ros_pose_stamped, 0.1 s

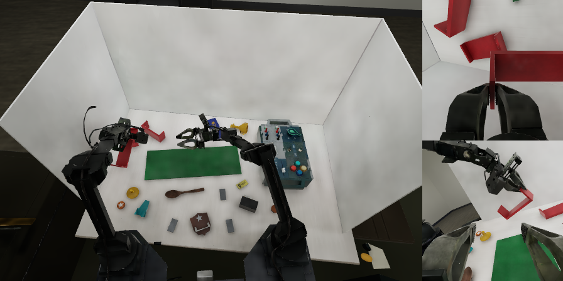R 458 98 175, -15 99 4, 88 15 -45, 66. L 515 368 142, 48 24 -84, -87 23 -43, 6. Camera -167 -8 1059, 57 -4 -82, -6 -100 1
right_pose: {position: {x: 0.4581, y: 0.0984, z: 0.1748}, orientation: {x: -0.560, y: -0.406, z: -0.333, w: 0.641}}
right_gripper: {position: 0.0664}
left_pose: {position: {x: 0.5150, y: 0.3678, z: 0.1417}, orientation: {x: -0.616, y: 0.737, z: -0.065, w: 0.271}}
left_gripper: {position: 0.0061}

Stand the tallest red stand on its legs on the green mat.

right_pose: {position: {x: 0.4657, y: 0.0640, z: 0.2015}, orientation: {x: -0.544, y: -0.431, z: -0.308, w: 0.651}}
left_pose: {position: {x: 0.5272, y: 0.3448, z: 0.1459}, orientation: {x: -0.609, y: 0.725, z: -0.127, w: 0.295}}
left_gripper: {position: 0.0000}
